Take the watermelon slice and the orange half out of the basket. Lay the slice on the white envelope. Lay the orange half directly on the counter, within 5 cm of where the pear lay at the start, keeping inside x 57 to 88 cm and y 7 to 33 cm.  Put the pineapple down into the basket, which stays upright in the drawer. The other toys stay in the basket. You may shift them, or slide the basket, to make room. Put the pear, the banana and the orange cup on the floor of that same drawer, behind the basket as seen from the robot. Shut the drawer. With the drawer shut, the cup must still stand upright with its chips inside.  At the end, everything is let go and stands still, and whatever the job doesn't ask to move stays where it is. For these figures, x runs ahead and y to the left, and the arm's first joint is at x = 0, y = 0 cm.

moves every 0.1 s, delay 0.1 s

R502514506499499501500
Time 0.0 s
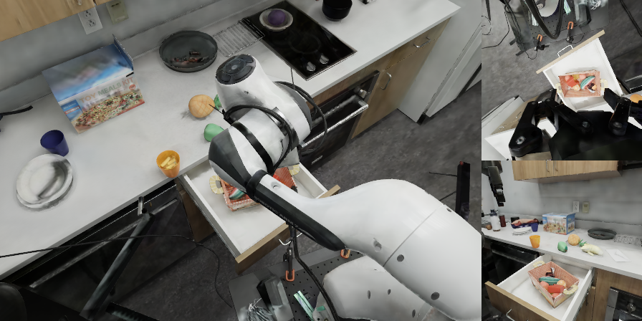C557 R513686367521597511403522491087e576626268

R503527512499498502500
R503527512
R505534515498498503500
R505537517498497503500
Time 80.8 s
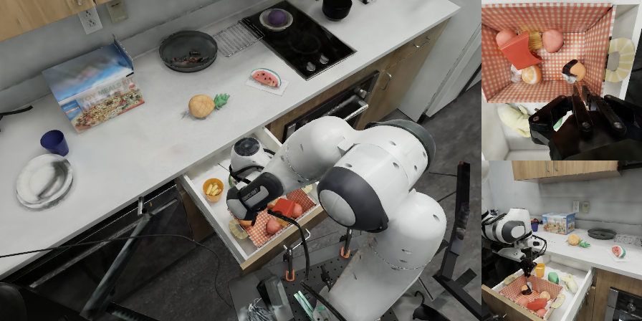C557 R501777381500600499420499440014e553625325

hold
R500514502501499499500
R500527503501498499500
R500539504501497499500
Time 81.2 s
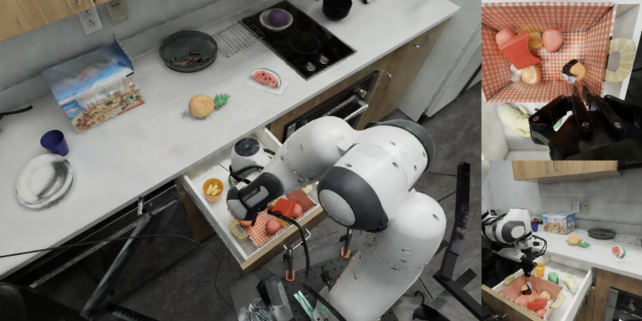C557 R501778381499600500420499440014e552626326

R500546504500497499500
R500542504
R498536505
R500525502
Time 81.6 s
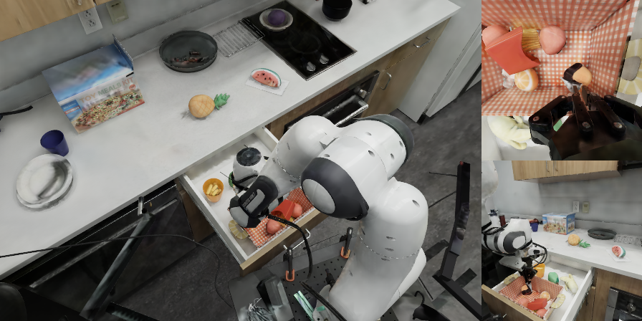C557 R502789380499600500421499439014e547630332

R502517499
R509510489
R517506479
R522503473
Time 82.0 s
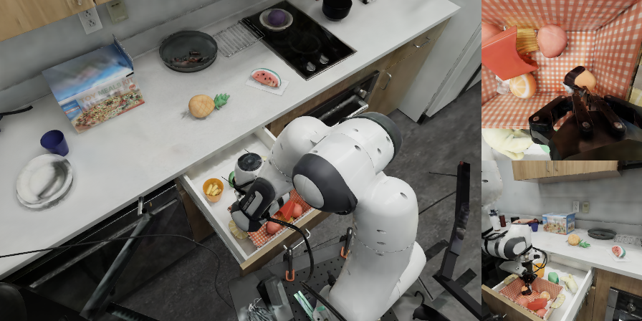C557 R503793379499600500421499438014e545632335

R523501471
R524500470
R519500476
R517500479
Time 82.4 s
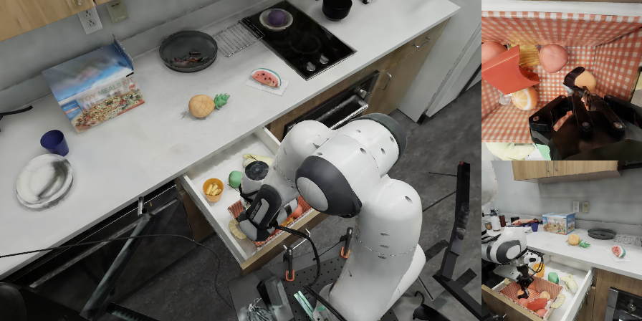C557 R508794373499600501422499438014e546631333

R514500482
R513500484
R511500485
R510500486
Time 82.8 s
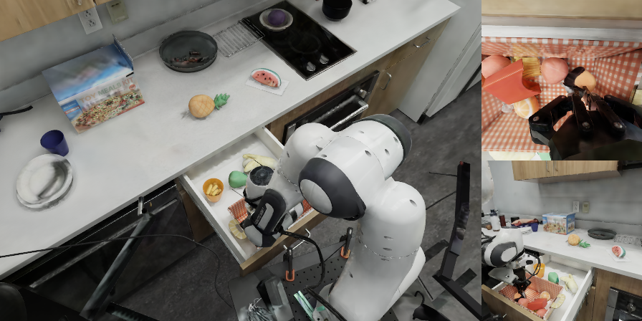C557 R511794369499600500422500437014e547630332

R510500486
R510500486
R509500488
R507500490
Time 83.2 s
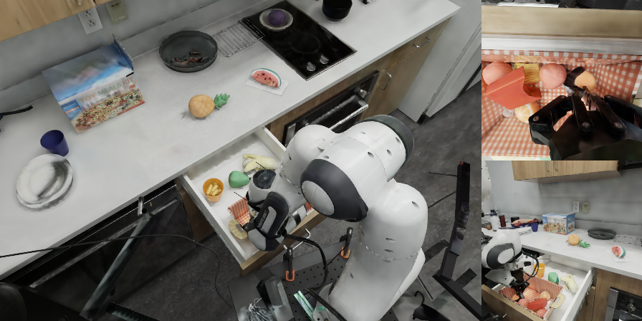C557 R513794367499600500422500437014e547629331

R505500492
R503499494
R502499495
R502499496
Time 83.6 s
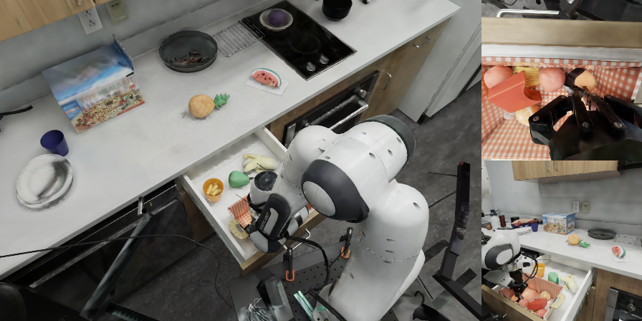C557 R514794366499600500422500437014e547629330

R502499497
R501499498
hold
hold
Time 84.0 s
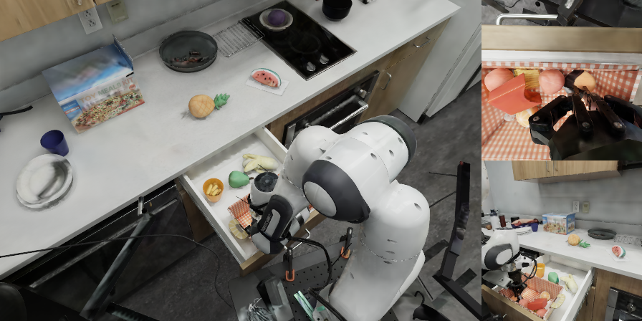C557 R515794365500600500422500438014e548629330

hold
hold
R498488503500498499500
R496476505500497499500
R495459513500494500540
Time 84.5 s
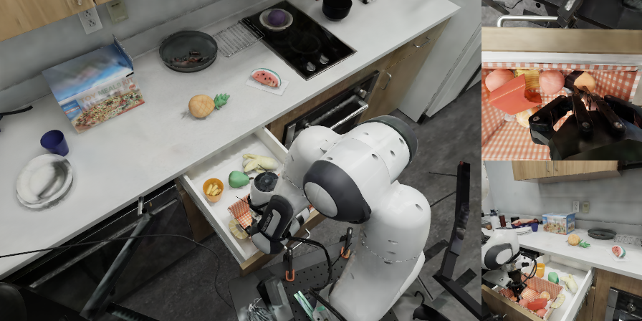C557 R515793364501600500422500438014e549628328

R494445521501492500540
R501452533501491501540
R508465542501491502540
R513481542500492502534
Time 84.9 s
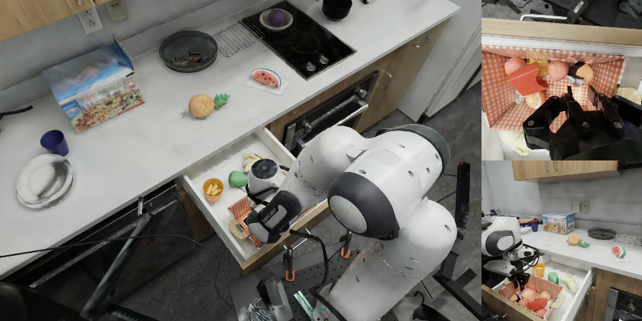C557 R515781370502600501426502433040e557623321

R516494545499492501525
R516501546499492501516
R514504546499493501507
R508506536498494501500
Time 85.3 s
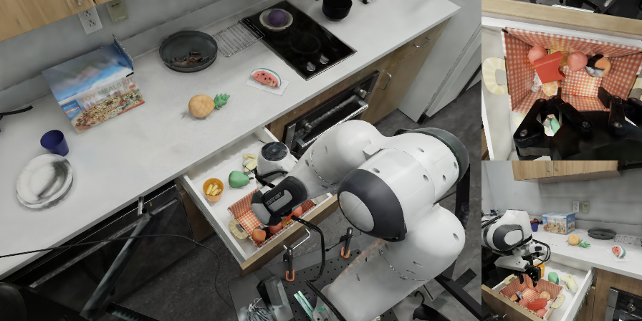C557 R521777380501600502430502428070e561622320

R506508532498495501500
R504508529498495501500
R503507528499496501500
R503506527499496501500
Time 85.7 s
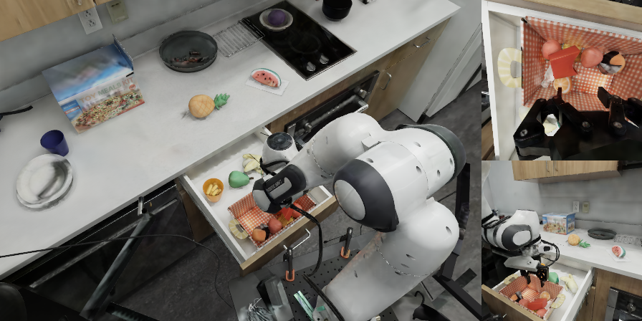C557 R524777388501600501433502426070e560623323

R502506524499496501500
R502506521499496501500
R501506520499497501500
R501506519499497501500
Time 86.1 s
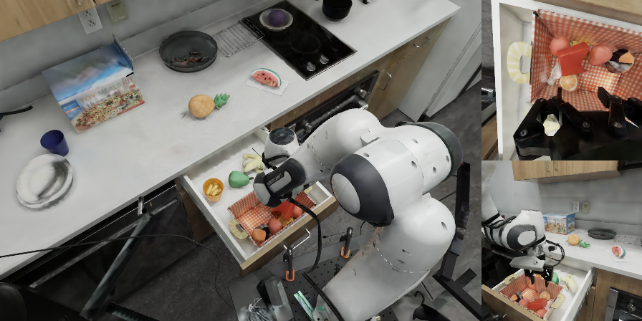C557 R526777392501600501434502425070e560624325

R501506519499497501500
R501506518499497501500
R500506515499498501500
R498506513
